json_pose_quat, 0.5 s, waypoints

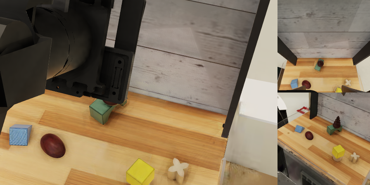R 337 2 234, 76 0 -65, 0 -100 0, 74. Camera 54 -142 607, 58 17 -80, 28 -96 0
{"arm": {"position": [0.337, 0.002, 0.234], "rotation": [0.002, -0.908, 0.001, -0.420], "gripper": 0.074}}

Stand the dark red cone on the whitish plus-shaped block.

{"arm": {"position": [0.363, 0.006, 0.184], "rotation": [0.002, -0.910, -0.005, -0.414]}}
